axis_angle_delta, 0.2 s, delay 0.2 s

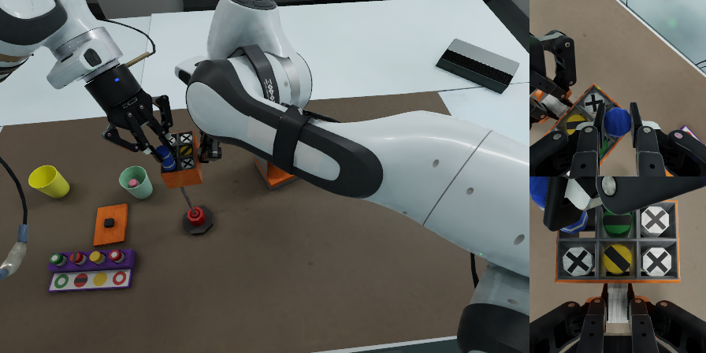R 533 92 274, -4 36 -93, 100 7 -2, 19. L 493 156 350, -46 -39 -80, -70 71 6, 26. Camera 145 -5 810, 51 -5 -86, -10 -99 0

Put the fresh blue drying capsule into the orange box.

right position: 0.0 0.0 0.0; gripper: 0.0
left position: 0.3 0.1 -0.9; rotation: 0.40 -0.59 -0.71 0.2; gripper: 0.0
